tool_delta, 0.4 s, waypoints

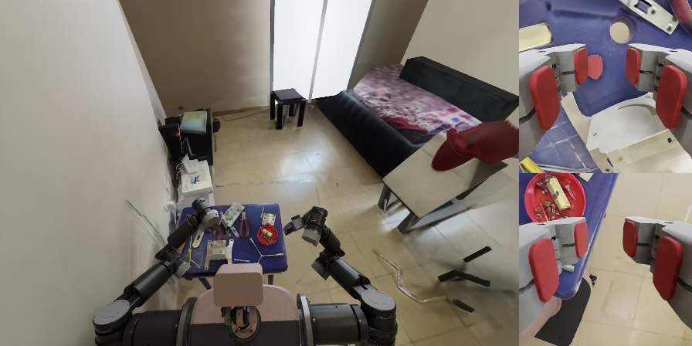R 143 1072 543, -14 94 31, 92 1 38, 44. L -261 1183 574, 6 99 14, 91 0 -41, 47. Camera 1225, -2 74 67, 100 3 0

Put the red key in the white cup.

R500500500500500500503 L501503500499500501502
